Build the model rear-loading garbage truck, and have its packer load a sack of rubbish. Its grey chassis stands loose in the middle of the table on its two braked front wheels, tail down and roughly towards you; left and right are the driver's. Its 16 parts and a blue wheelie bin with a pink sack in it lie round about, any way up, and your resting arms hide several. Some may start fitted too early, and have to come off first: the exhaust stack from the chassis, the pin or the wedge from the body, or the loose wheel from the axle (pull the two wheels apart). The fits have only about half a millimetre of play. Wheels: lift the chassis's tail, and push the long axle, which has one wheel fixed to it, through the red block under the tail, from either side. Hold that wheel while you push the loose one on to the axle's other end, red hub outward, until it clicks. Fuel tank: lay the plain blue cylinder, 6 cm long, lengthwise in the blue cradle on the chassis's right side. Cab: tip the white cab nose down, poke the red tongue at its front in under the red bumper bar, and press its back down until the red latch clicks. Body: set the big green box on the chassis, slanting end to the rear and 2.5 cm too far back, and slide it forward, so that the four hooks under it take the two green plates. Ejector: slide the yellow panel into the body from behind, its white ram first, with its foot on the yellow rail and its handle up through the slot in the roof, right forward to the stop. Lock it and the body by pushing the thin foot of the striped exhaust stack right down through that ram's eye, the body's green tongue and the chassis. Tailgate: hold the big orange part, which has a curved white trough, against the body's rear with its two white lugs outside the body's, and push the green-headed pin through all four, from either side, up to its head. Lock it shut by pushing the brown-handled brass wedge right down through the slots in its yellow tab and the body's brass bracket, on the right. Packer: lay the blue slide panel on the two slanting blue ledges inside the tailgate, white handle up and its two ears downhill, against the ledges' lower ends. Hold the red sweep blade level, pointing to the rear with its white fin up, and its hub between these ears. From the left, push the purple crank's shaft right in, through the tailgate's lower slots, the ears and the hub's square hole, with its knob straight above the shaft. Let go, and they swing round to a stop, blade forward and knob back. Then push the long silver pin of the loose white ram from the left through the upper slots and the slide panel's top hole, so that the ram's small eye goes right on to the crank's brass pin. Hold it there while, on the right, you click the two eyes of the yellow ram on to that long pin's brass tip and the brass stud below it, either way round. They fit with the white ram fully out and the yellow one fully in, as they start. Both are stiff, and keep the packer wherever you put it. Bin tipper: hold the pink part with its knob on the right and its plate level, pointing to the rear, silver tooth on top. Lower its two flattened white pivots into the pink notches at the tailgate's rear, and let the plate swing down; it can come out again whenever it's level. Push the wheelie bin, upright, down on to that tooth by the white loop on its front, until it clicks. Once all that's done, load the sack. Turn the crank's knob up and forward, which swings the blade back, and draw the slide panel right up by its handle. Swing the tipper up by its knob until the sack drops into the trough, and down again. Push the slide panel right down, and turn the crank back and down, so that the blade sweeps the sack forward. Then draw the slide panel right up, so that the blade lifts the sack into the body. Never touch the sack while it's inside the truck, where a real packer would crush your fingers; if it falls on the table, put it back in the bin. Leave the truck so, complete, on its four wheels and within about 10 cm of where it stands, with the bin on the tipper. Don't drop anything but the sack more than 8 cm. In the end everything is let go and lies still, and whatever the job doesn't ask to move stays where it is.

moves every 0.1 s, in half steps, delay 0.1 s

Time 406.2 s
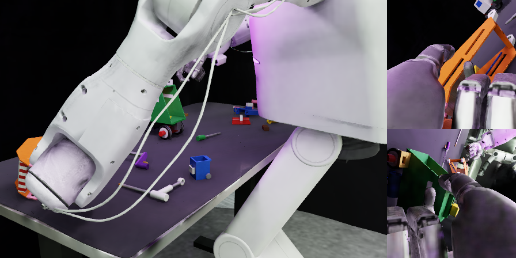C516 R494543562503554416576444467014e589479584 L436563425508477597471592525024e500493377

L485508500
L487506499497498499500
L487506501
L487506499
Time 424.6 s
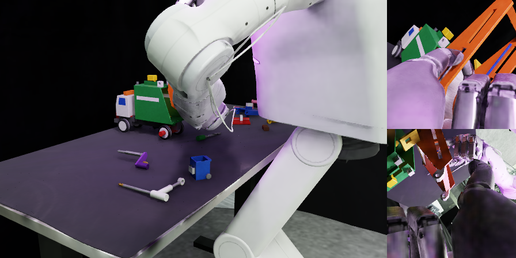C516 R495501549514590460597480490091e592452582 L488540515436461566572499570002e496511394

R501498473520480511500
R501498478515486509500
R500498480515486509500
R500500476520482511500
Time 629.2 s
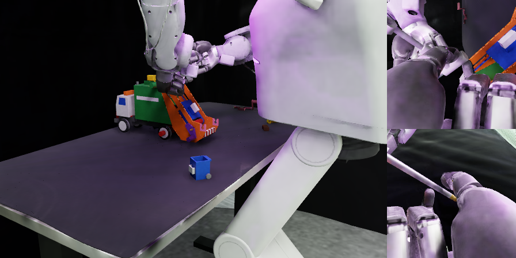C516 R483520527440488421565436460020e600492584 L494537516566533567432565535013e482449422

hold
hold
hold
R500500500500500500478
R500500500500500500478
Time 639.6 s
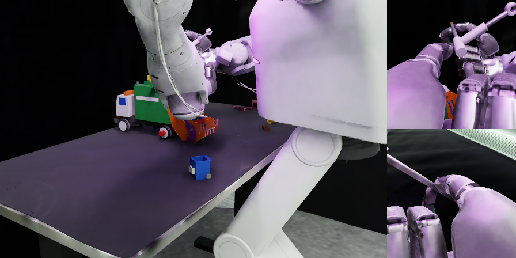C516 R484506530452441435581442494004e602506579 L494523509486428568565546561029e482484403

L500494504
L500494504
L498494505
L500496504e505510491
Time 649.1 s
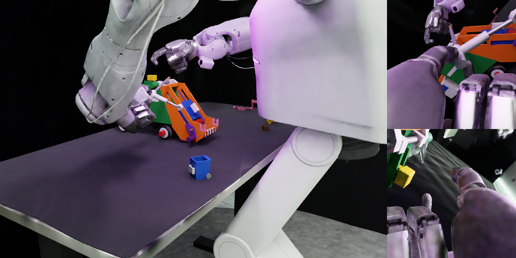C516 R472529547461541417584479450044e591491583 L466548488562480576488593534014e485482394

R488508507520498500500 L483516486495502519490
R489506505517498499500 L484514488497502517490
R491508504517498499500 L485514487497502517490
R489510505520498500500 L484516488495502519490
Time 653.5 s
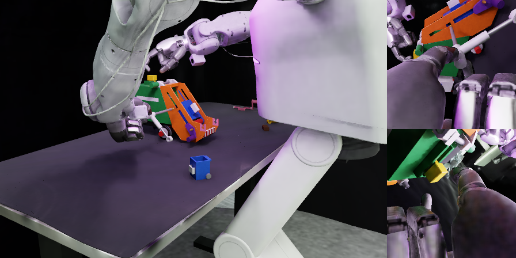C516 R466535549464571439586499448044e583486581 L465560489568516572452584527014e485484395

R498502496
R497504497501498502500
R498506495
R498506495
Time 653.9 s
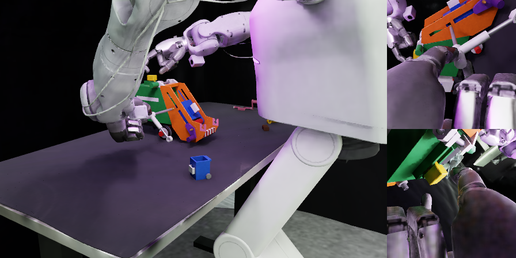C516 R465536549464571439586500449044e582486581 L465560489568516572452584527014e485484395

R498504496
R497504497
R497504497
R498506496
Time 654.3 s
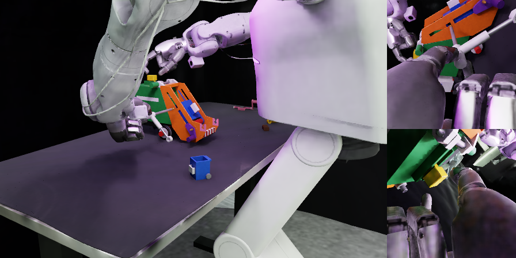C516 R465537548464571439586500449044e582487580 L465560489568516572452584527014e485484395

R498506496
R497504497
R497504497
R498506496
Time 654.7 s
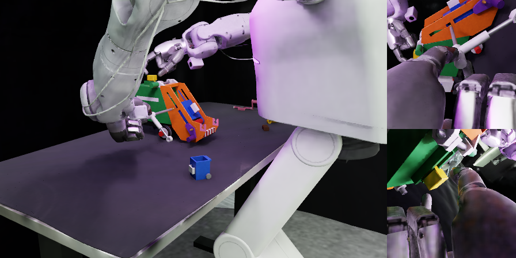C516 R464538547464571439586500449044e581487580 L465560489568516572452584527014e485484395

R498506496
R497506497
R497504497
R498504496
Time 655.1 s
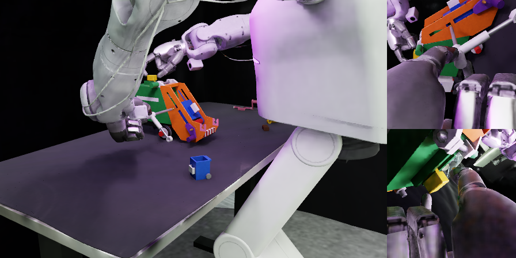C516 R464539546464571439586499449044e580488580 L465560489568516572452584527014e485484395

R498504496
R498506496
R496506495
R497504497
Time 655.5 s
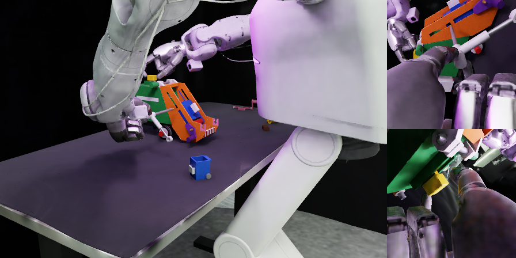C516 R463540545464571439586500449044e580488579 L465560489568516572452584527014e485484395

hold
hold
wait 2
R500500500500500500460
R500500500500500500460
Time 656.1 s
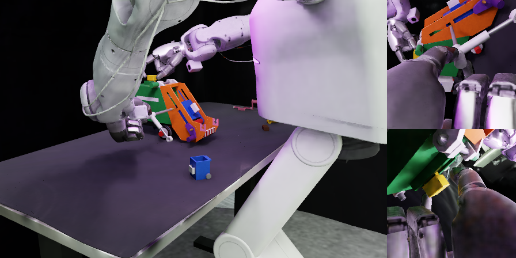C516 R463540545464571439586500449023e579488579 L465560489568516572452584527014e485484395

R500500500500500500479
R500500500500500500479
R500500500500500500479
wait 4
L501500502
L502500505
L503500507501498502490
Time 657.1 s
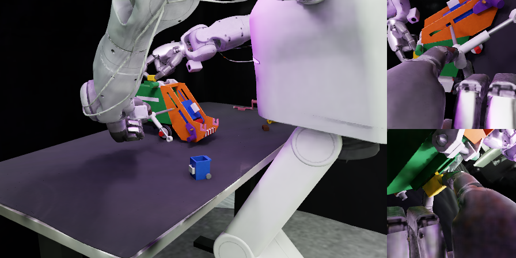C516 R463540545464571439586500449023e579488579 L465561489568516572452584527014e485484395

L505500507
L504500505
L502500505503500501490
L503500507
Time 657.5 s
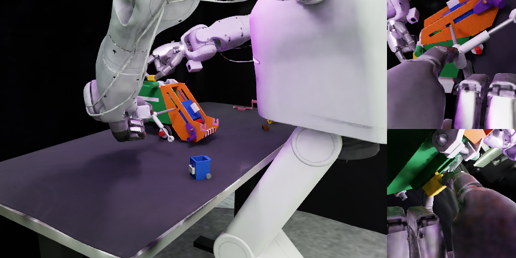C516 R463540545464571439586500449023e579488579 L466560490567516572451583527014e485484395

L502500505
hold
hold
hold
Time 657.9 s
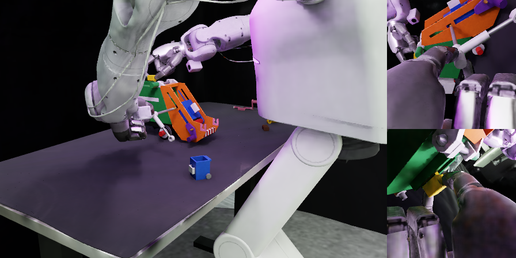C516 R463540545464571439586500449023e579488579 L467561491567516572451583528014e485484395

hold
L502500504
L504500505
L504500505
L502500505
L502500505
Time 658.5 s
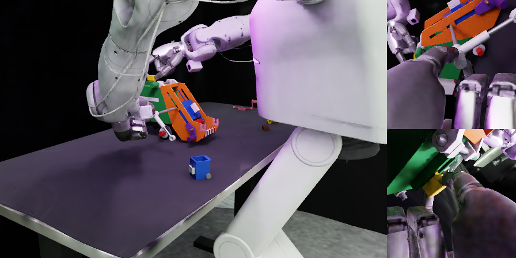C516 R463540545464571439586500449023e579488579 L467560492567516572451583528014e485484395

L503500503
L503500503
L504502505
L502502505
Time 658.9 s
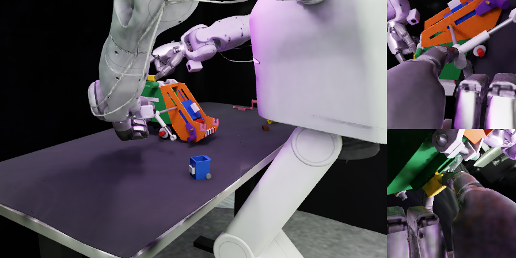C516 R463540545464571439586500449023e579488579 L468561493567516572451583527014e484484396

L502500505
L504500505
L503500503
hold
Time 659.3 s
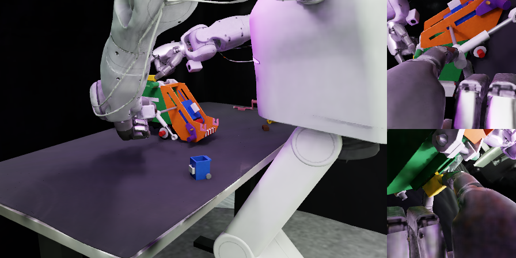C516 R463540545464571439586500449023e579488579 L469561494567516572451583527014e484484396

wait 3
L502500504
L503500507
L503500507
L504500505
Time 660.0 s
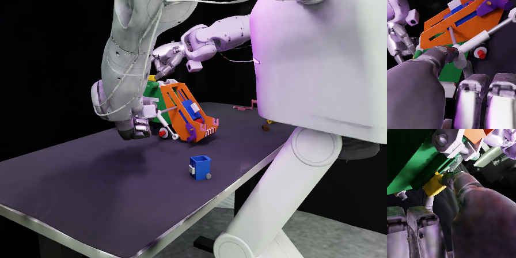C516 R463540545464571439586500449023e579488579 L469561495567516572451583528014e484484397

L504500505
L502500504
L502500505
L502500505
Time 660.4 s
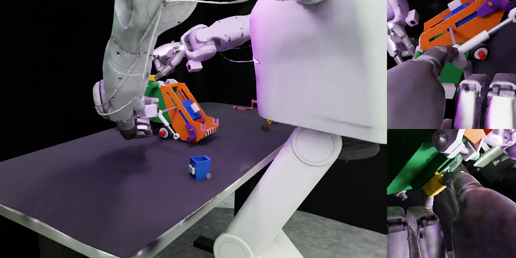C516 R463540545464571439586500449023e579488579 L470561496567516572451583527013e484484397

L505500507
L505500507
L502500505
hold
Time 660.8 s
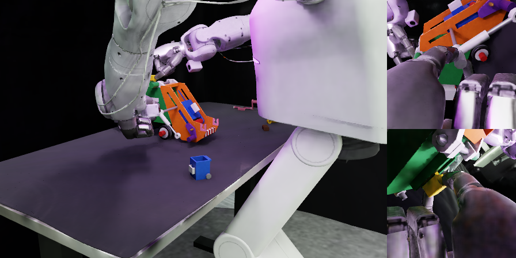C516 R463540545464571439586500449023e579488579 L471561497567516572451583528013e484484398

L502500504
L503500507
L505500507
L504500505
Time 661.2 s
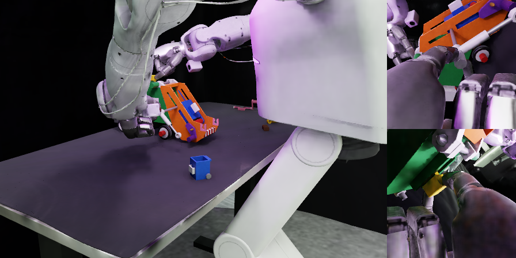C516 R463540545464571439586500449023e579488579 L471561498567516572451583528013e483485398

L502500505
L502500505
L502500505
L502500505
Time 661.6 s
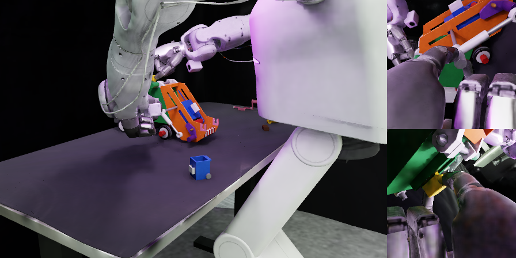C516 R463540545464571439586500449023e579488579 L472561499567516572451583528013e483485399

L504500505
L504500505
L503500507
L502500505
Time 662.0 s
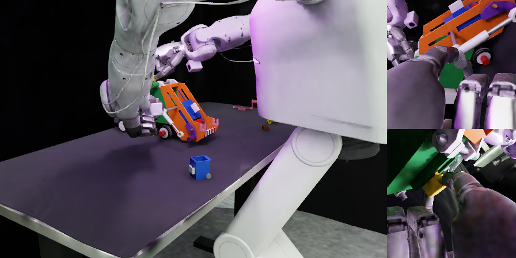C516 R463540545464571439586500449023e579488579 L473560500567516572451583528013e483485399

L502500504
L502500505
L505500507
L504500505
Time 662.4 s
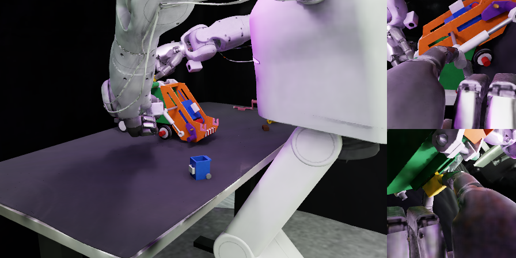C516 R463540545464571439586500449023e579488579 L473560502567516572451583528013e483485400

L502502505
L502500504
L502500504
L502500505
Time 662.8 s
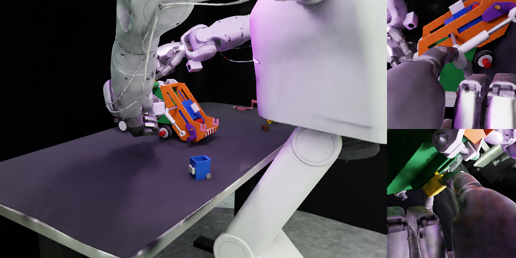C516 R463540545464571439586500449023e579488579 L474561502567516572451583528013e483485401

L503500507
L505500507
L505500507
L502500504
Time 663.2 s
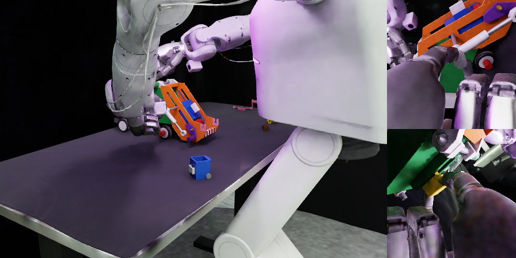C516 R463540545464571439586500449023e579488579 L475561504567516572451583528013e482485401

L502500504
L502500505
L503500507
L505500507
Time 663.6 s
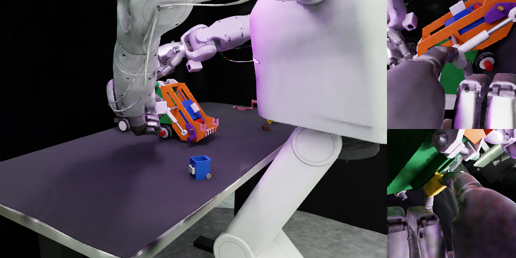C516 R463540545464571439586500449023e579488579 L475561505567516572451583528013e482485402

L504500505
hold
L502500504
L503500507
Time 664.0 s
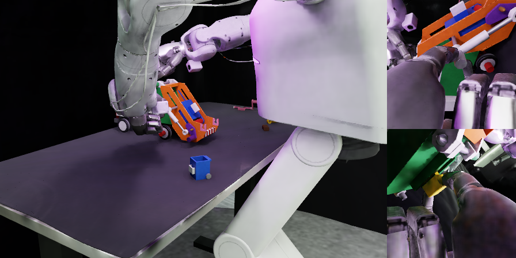C516 R463540545464571439586500449023e579488579 L476560506567516572451583528013e482485402

L503500507
L504500505
L504500505
L502500504
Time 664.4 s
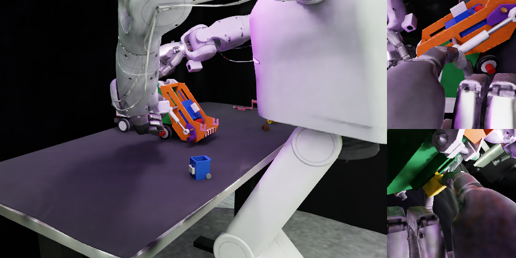C516 R463540545464571439586500449023e579488579 L477560507567516572451583528013e482486403

L502500505
L503502507
L503502507
L502500505
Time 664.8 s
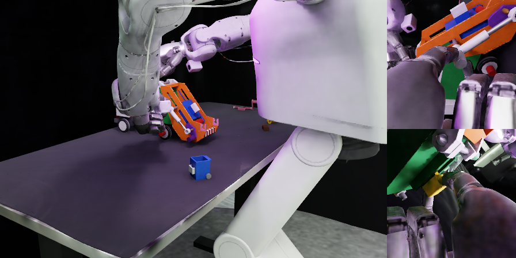C516 R463540545464571439586500449023e579488579 L477561508567516572451583528013e482486404

L502500505
L502500504
L502500504
L504500505
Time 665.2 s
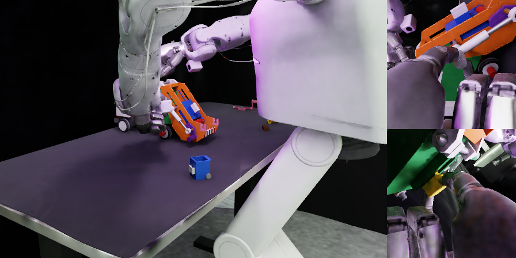C516 R463540545464571439586500449023e579488579 L478561509567516572451583528013e481486405

L505500507
L503500507
L502500505
hold
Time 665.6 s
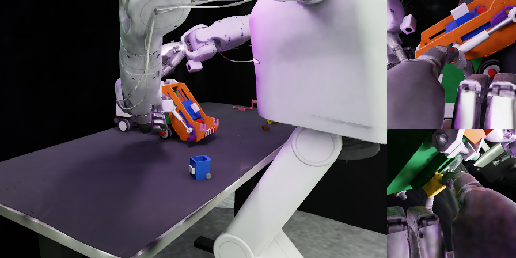C516 R463540545464571439586500449023e579488579 L479560511567516572451583528013e481486405

hold
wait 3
L502500504
L503500507
L504500505
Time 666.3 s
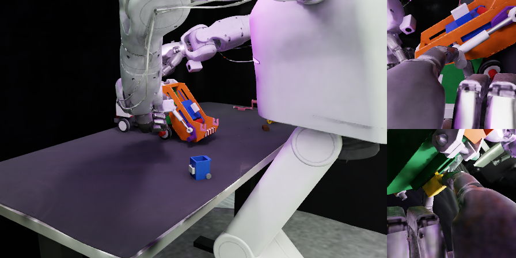C516 R463540545464571439586500449023e579488579 L479560511567516572451583528013e481486406

L504500505
L502500505
L502500505
L504500505
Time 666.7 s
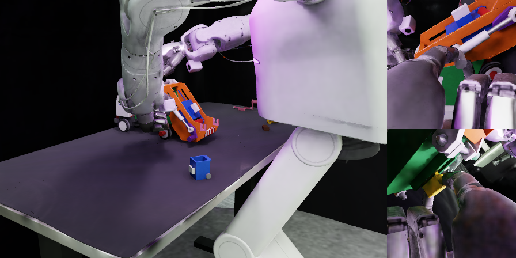C516 R463540545464571439586500449023e579488579 L480560512567516572451583528013e481486406

L504500505
L502500505
L502500505
L505500507
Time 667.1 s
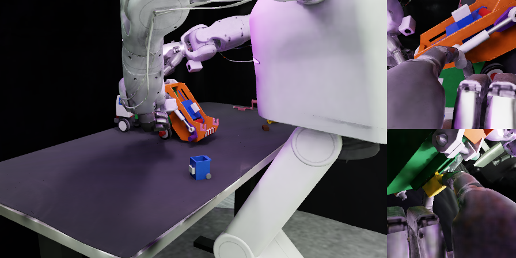C516 R463540545464571439586500449023e579488579 L480560514567516572451583528013e481487407

L504500505
hold
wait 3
R500500500500500500516
R500500500500500500516
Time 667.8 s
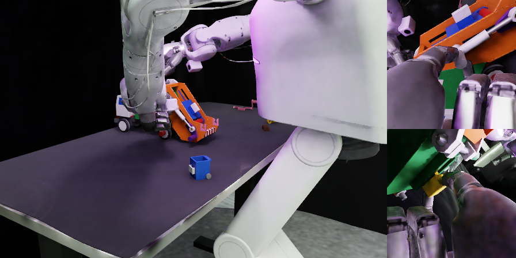C516 R463540545464571439586500449023e579488579 L481560514567516572451583527013e481487408

R500500500500500500514
hold
hold
hold
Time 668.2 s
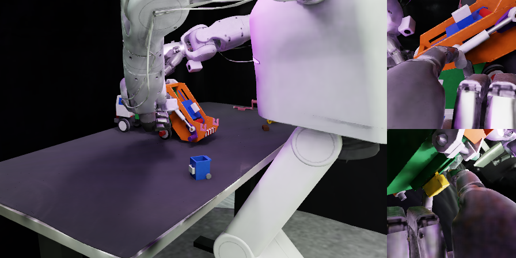C516 R463540545464571439586500449034e579488579 L481560514567516572451583527013e481487408

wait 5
L500500500500500500517
L500500500500500500517
L500500500500500500512
hold
hold
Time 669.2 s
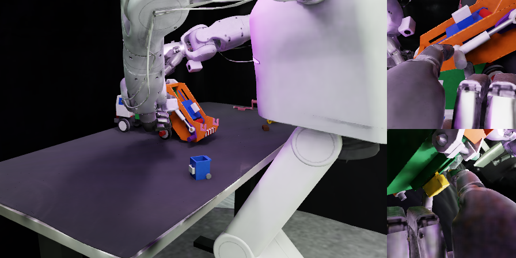C516 R463540545464571439586500449034e580488579 L481560514567516572451583528025e481487407

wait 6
R505492507 L492498492
R509484516 L484498483
R510480517 L480496480
R515486515 L483494481
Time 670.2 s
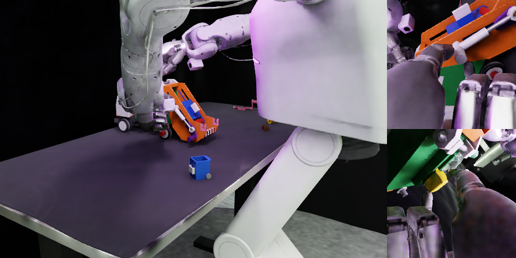C516 R465537547464571439586500449034e582487580 L478560512567516572451583528025e481486406

R521490517500504500500 L483490481500504504500
R523492518 L483490481500504504500
R521492519501504497500 L482490484500504504500
R521492517 L484490483498504505500
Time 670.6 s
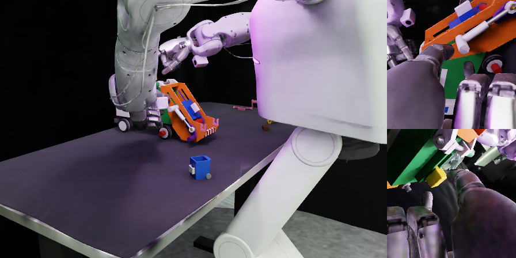C516 R469536551464571440585499447034e586486583 L475558508569517570450582529025e481484403

R516494512 L488492488
R519502509501504497500 L491492491500504504500
R523508507 L494490492499508507500
R524510509504504498500 L495488493499508507500
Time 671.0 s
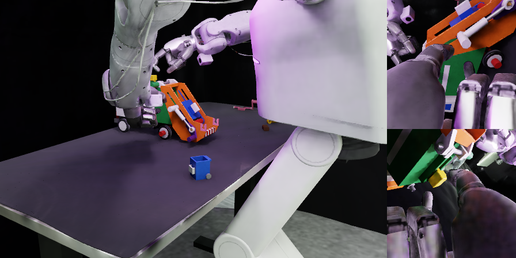C516 R473536553463572441584498446034e591485584 L473556506571521568448580530025e482483402

R526510508503504497500 L495488493498506505500
R526510510501506497500 L493490494496506506500
R526510510501506497500 L493488494497506508500
R526510508503504497500 L495488493499506507500
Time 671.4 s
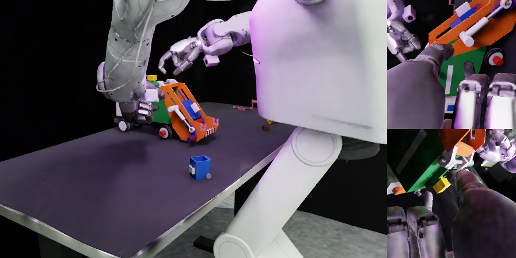C516 R479538554463574444582497443034e595484585 L472553504573525564446578531025e482481401

R521508508 L497490493500506504500
R521508508502504499500 L495490493498506505500
R523508507502506499500 L493490494499506507500
R526510508503506497500 L493488494499508507500
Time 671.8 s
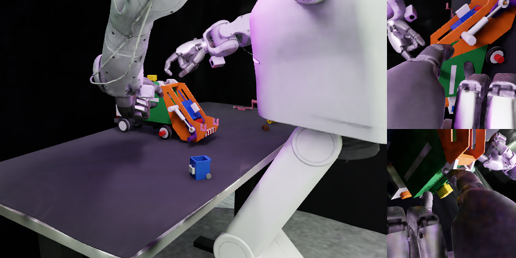C516 R484539556462575446580497440034e600484586 L471551503574529560444576533025e482479400

R526510510503504497500 L495488493499508507500
R526510510501504497500 L495488493499506507500
R526510508501506497500 L495490493499506507500
R526510508504506498500 L495490493499506507500
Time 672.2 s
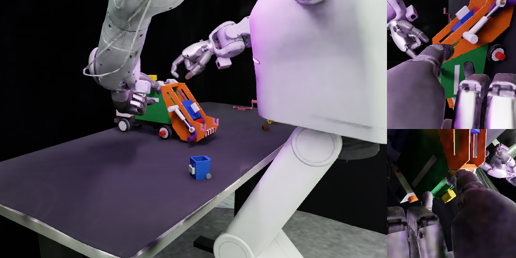C516 R489542557462577448578496438034e604483587 L470549502576533556442573535025e482478400

R521508508 L495490493498506505500
R521508508501504497500 L495490493498506505500
R523508507 L493490494499506507500
R526510508501504497500 L493488494499506507500
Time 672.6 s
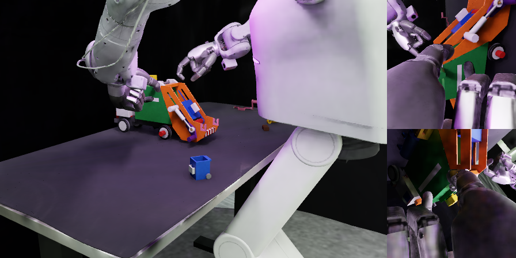C516 R494543559462578451576496435034e609483587 L469547500577537552440571537025e482476399

R526510508503506497500 L495488493499506507500
R526510508503506497500 L495488493497506508500
R526508508 L495488493497508508500
R526510508502504499500 L495488493499508507500
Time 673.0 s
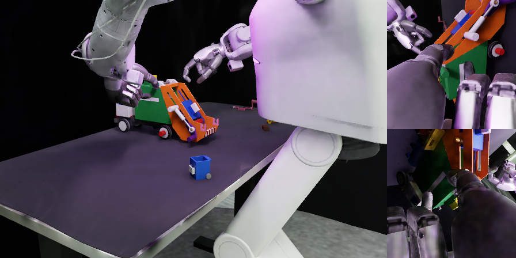C516 R499545561462580453574495433034e613482587 L468544499577543547438568539025e482475399

R521508508504504498500 L495490493500506504500
R521508508503504497500 L497496497
R524508509501504497500
R526510508501506497500
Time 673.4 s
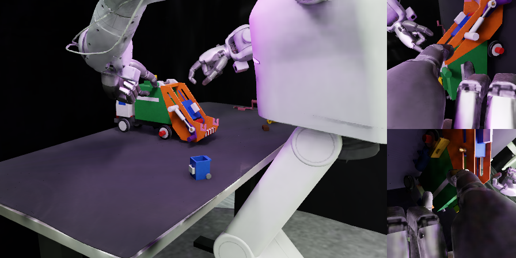C516 R504547562462581455572495431034e617482587 L467543498578544545438567540025e483474399

R526510508503506497500
R526510508
R526510508501504497500
R526510508501506497500
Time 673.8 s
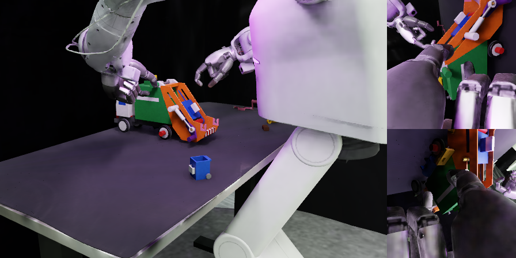C516 R510549564463583458570495428034e621481586 L467543498578544545438567541025e483474399

R521508508
R521508508504504498500
R525508507
R526508508501504497500
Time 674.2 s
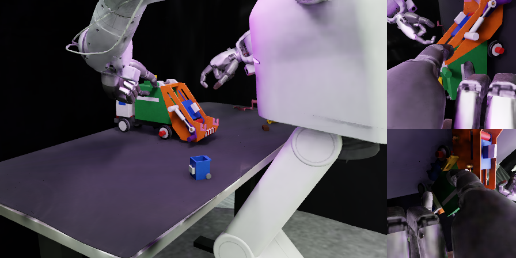C516 R514551565462584460567495426034e625480586 L467543498578544545438567541025e483474399

R526510508501506497500
R526510508503506497500
R526510508503504497500
R526510508501504497500
